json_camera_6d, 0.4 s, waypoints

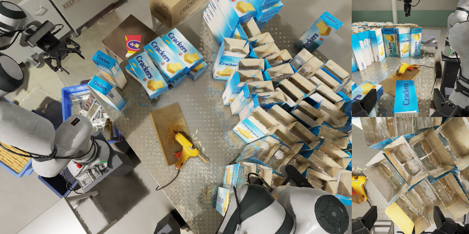R 287 273 732, 0 26 96, 63 75 -20, 89. L -427 -219 922, 75 65 15, -62 76 -20, 89. Camera 1173, 0 -26 -97
{"right": {"position": [0.287, 0.273, 0.732], "rotation": [0.776, -0.608, 0.166, 0.630, 0.749, -0.204], "gripper": 0.089}, "left": {"position": [-0.427, -0.219, 0.922], "rotation": [0.247, -0.059, -0.967, -0.615, 0.761, -0.204], "gripper": 0.089}}

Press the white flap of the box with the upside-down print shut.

{"right": {"position": [0.287, 0.273, 0.732], "rotation": [0.776, -0.608, 0.166, 0.630, 0.749, -0.204], "gripper": 0.089}, "left": {"position": [-0.428, -0.219, 0.924], "rotation": [0.241, -0.065, -0.968, -0.610, 0.766, -0.203], "gripper": 0.089}}
